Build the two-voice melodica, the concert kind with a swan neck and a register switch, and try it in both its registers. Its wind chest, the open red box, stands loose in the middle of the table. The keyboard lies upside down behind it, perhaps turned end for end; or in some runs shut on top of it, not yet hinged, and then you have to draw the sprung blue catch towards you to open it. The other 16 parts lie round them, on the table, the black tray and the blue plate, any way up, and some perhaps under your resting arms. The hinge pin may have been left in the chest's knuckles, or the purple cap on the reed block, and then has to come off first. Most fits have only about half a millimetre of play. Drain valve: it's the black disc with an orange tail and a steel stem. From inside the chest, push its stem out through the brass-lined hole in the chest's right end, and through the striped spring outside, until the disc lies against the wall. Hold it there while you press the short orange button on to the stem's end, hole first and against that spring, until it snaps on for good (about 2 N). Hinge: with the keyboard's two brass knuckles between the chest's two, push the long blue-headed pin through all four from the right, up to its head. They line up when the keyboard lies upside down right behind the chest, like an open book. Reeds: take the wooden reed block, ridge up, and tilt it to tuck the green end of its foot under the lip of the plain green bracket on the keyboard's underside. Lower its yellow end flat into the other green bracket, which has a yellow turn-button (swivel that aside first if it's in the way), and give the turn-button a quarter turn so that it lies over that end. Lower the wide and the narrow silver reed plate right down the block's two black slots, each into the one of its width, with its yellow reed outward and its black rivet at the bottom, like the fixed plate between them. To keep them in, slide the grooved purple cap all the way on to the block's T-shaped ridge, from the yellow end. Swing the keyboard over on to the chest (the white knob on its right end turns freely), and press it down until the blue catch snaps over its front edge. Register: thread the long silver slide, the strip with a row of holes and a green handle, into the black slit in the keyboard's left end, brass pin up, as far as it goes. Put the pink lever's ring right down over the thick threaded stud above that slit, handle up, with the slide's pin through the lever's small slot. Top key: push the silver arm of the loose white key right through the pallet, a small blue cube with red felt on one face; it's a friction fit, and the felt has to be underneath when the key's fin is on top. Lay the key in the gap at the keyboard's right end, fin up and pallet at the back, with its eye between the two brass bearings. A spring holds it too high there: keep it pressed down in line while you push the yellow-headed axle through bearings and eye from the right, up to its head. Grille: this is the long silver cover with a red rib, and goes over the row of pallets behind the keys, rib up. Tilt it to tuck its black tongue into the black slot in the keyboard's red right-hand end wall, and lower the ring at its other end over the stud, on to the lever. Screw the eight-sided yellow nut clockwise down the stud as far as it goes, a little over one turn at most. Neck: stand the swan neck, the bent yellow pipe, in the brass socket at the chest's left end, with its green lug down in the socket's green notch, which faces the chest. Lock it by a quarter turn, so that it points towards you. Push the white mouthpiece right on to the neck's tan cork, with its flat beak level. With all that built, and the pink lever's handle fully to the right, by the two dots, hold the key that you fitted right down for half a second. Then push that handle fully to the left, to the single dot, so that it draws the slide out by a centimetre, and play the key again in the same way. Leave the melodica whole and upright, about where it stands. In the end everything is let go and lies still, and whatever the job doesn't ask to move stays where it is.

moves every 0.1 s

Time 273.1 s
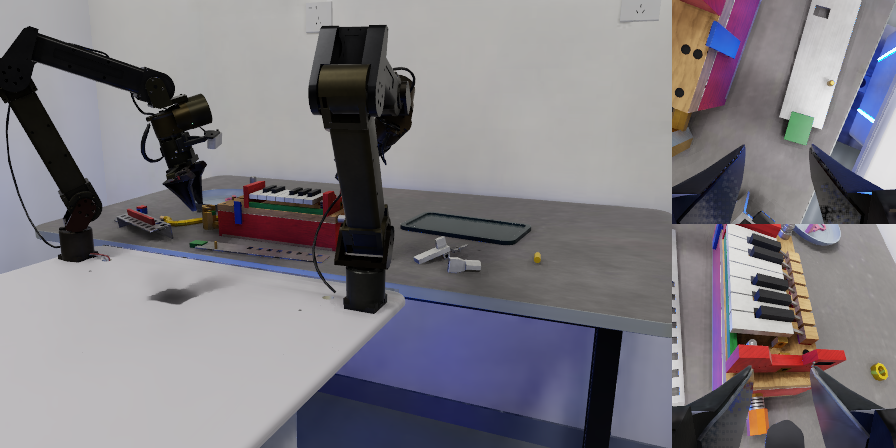C515 R501552544455559568553456573037 L425573559524597506494508401042

R495485503498506504500 L495509494495514501500
R495481505499505504500 L495509494495514501500
R498489503499504502500 L497506494496510500500
R498492502498503502500 L497505494496508500500
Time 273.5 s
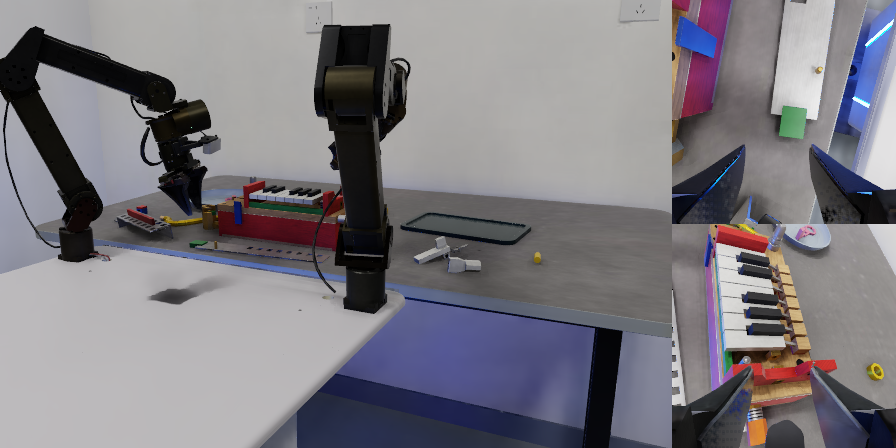C515 R500547545457558569557459571037 L424576558523597500480505402042

R498492502498503502500 L497505495496507500500
R498490503499503502500 L497505494496507500500
R498492503500503501500 L498505494496507499500
R498492503500503501500 L498505494495507499500
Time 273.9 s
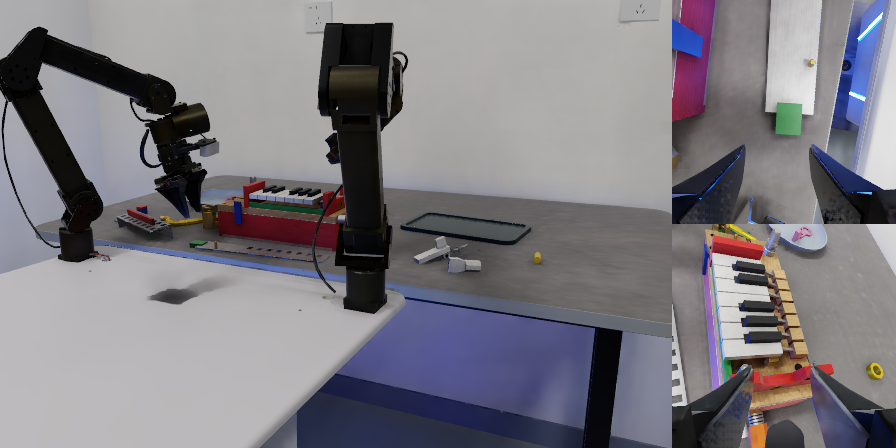C515 R499544546458559569560461570037 L423577558523597497473503404042

R499491503500503502500 L498504495496507499500
R499490503500503502500 L498504494496507499500
R499494501 L499503494496505500500
R500497501 L500502495497503500500
